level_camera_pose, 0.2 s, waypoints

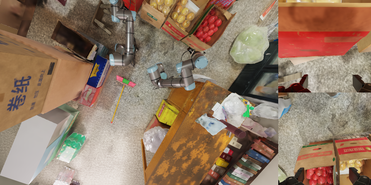R 545 926 156, 31 88 36, -77 1 63, 87. L -78 1264 653, 24 94 25, 82 -6 -57, 88. Camera 1644, 6 97 -22, 100 -6 0
R636731289531588536423501563087 L480816413524594525582494443088

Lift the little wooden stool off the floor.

L454827418518598508588488453088
